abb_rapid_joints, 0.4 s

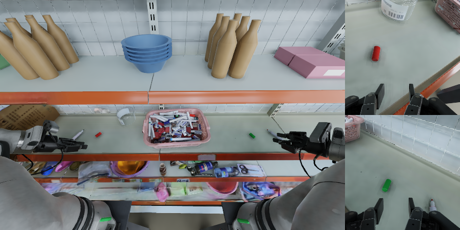R joints 31 -76 -116 -148 -38 148 -92, 348 -548 71, 68 49 -55, 63 -77 10, 45. L joints -30 -78 111 -153 61 130 49, 306 477 53, 38 -54 -75, -56 -78 28, 45. Camera -29 2 622, 70 1 -71, 1 -100 -1
T_ROB_R: MoveAbsJ [31.3,-76.0,-115.7,-148.1,-37.9,147.9,-92.3], vmax, fine, tool0;
T_ROB_R: g_MoveTo 45.2;
T_ROB_L: MoveAbsJ [-29.6,-78.4,111.2,-152.6,61.0,129.6,48.9], vmax, fine, tool0;
T_ROB_L: g_MoveTo 45.2;

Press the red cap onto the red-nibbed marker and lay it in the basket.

T_ROB_R: MoveAbsJ [31.7,-77.8,-113.9,-140.5,-33.6,143.0,-91.1], vmax, fine, tool0;
T_ROB_R: g_MoveTo 45.3;
T_ROB_L: MoveAbsJ [-26.3,-81.1,113.0,-154.5,66.8,136.2,54.3], vmax, fine, tool0;
T_ROB_L: g_MoveTo 44.9;
